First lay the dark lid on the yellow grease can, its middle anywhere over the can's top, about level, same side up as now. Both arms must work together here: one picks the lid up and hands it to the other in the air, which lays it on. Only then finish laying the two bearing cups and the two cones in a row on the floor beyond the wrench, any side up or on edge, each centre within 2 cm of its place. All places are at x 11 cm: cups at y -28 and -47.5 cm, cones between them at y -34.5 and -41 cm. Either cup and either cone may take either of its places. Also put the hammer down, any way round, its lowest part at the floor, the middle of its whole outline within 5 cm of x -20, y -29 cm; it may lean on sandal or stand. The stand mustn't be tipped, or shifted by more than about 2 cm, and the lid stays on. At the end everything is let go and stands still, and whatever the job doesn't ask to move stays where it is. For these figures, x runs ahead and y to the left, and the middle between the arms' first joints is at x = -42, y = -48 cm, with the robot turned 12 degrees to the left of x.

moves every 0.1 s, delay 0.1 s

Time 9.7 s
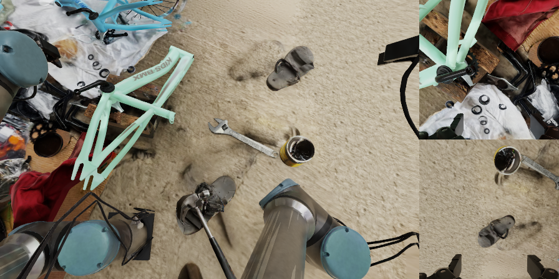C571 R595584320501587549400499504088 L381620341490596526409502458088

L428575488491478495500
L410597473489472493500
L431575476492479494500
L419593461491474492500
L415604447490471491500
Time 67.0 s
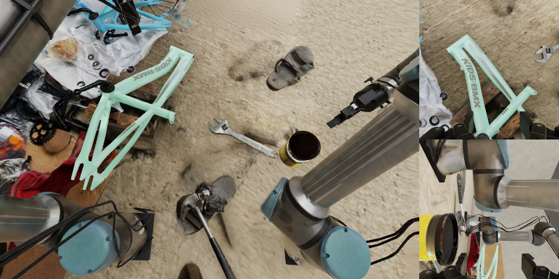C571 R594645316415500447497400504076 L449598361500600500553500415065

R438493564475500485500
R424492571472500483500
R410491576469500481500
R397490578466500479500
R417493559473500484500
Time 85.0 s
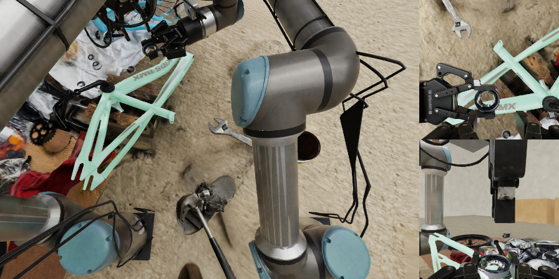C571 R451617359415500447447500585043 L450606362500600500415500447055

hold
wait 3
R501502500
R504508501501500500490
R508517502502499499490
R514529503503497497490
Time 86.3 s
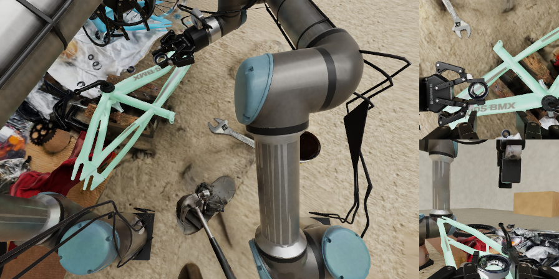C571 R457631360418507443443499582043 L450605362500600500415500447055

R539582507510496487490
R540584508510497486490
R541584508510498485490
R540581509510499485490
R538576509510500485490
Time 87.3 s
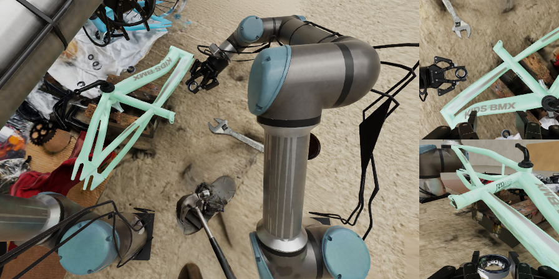C571 R478675364427538444439500579043 L450605362500600500415500447055

R507512502502501497490
R504506501
R502502501
hold
hold
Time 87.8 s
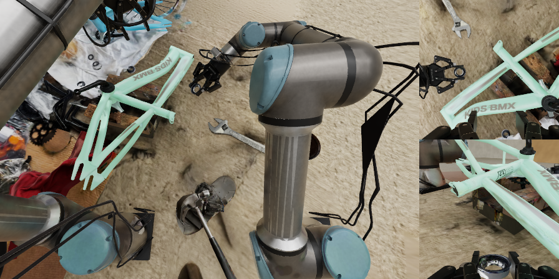C571 R480679365428542445440501580043 L450605362500600500415500447055

hold
R501505500
R501510500
R500515500
R500519500
R500519499
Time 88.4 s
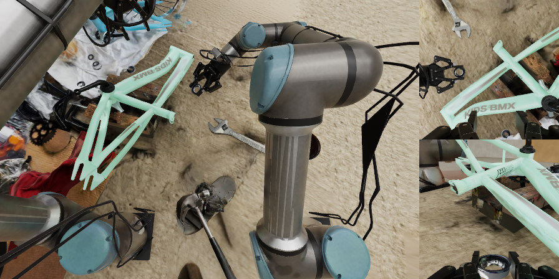C571 R481681365428543446440500580043 L450605362500600500415500447055

R500517499
R500513499
R500509499
R500506499500500500519
R500504499500500500519
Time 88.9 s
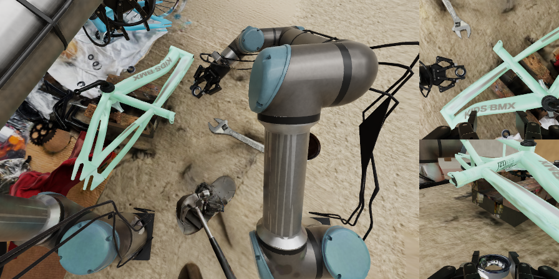C571 R481685365428543446440500580043 L450605362500600500415500447055

R500503499500500500519
R500501499500500500519
R500500500500500500519
R500499500500500500507
R499488500
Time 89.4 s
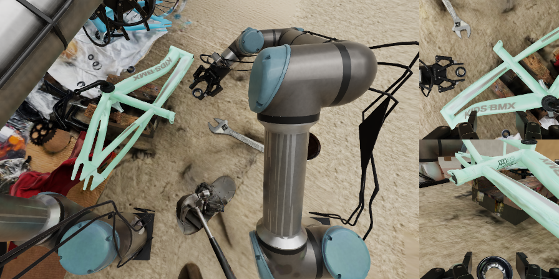C571 R481686365428543446440500580062 L450605362500600500415500447055

R499477500
R493456500498500503500
R487436501496501507500
R477422502493502512505
R468414501490504516505
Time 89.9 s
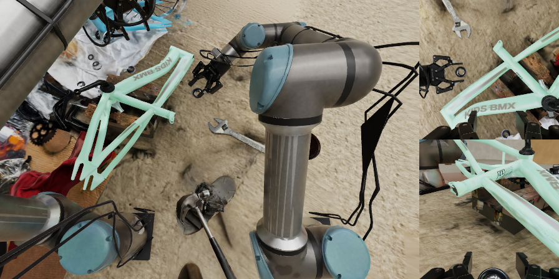C571 R479676365426539445440501580062 L450605362500600500415500447055

R473432501491503514509
R469430501490504515509
R467428502489504516507
R464424501488504518507
R461420501487505519506
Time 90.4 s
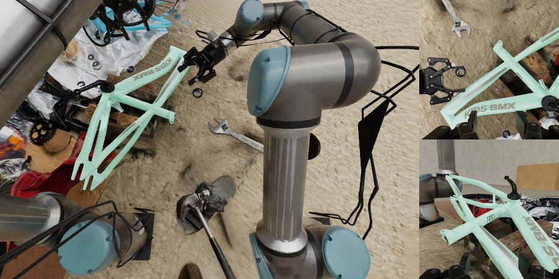C571 R470653365419520444443500582071 L450605362500600500415500447055

R465429501489504517505
R470440501491504514505
R479459501494503510500
R487474501496502506500
R493485500498501503500
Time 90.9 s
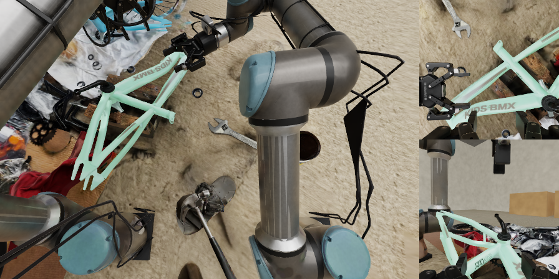C571 R461636365416502446446500584075 L450605362500600500415500447055

R496492500
R497496500
R498497500
R498498500
hold
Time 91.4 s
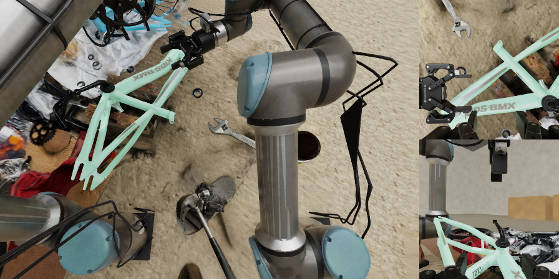C571 R461634365415500447447500585075 L450605362500600500415500447055

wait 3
L497502502
L490509509500502500500
L479519518500504500500
L464532529500507500500
L448546538500510500500
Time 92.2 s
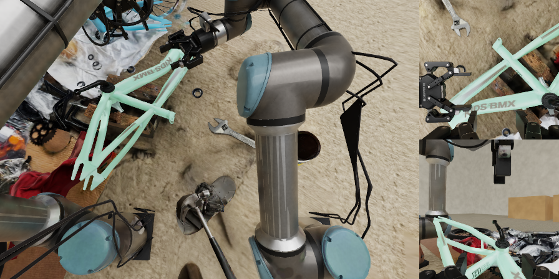C571 R460634365415500447447500585075 L448607364500600500415500448055

L431560544500513500500
L415571548500516500500
L400582547499518500500
L418566535499514500500
L409572530499515500500
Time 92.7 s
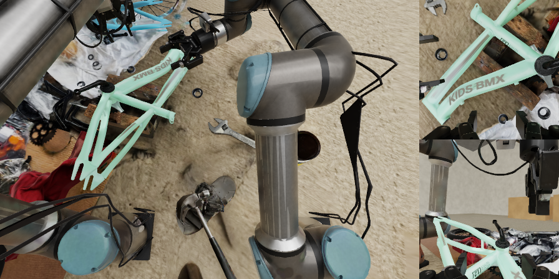C571 R460634365415500447447500585075 L427624377500600500408501460055

L399577524500515500500
L419562517500512500500
L407570512500514500500
L399575505500515500500
L419561502499512500500
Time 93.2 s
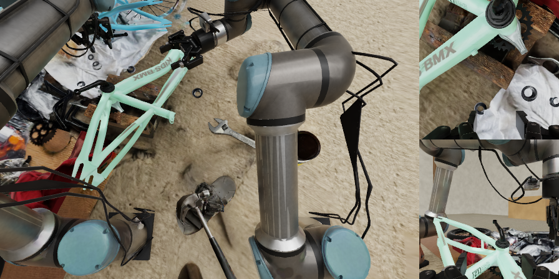C571 R460634365415500447447500585075 L400644384500600500403500474055

L411566496499513500500
L410568491499513500500
L407570485500513500500
L411567482500512500500
L423558481500511500500
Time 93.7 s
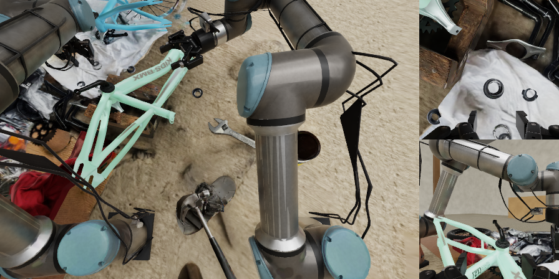C571 R460634365415500447447500585075 L373664384500600500401500488055

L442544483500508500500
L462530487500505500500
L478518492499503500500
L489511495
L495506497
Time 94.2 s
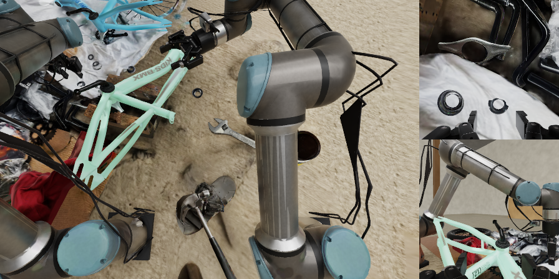C571 R460634365415500447447500585075 L357676379500600500400500496055

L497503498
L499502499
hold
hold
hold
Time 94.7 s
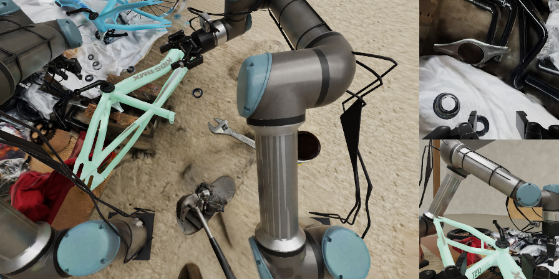C571 R460634365415500447447500585075 L356677379500600500400500496055

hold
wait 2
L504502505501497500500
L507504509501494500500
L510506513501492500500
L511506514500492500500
